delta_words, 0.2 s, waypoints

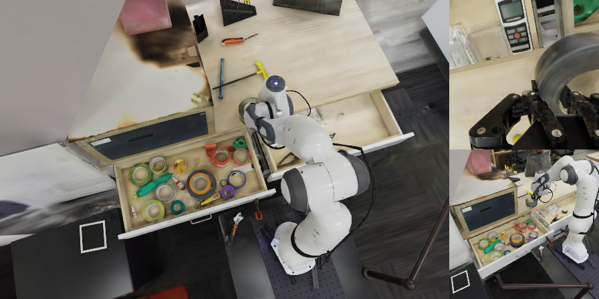R 183 1198 553, 1 99 15, -100 2 -5, 33. Camera 1269, 0 96 29, 100 0 0

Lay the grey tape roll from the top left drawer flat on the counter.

R right 17 down 2 away 59 tipaway 3 ccw 2 tipleft 4 close 32
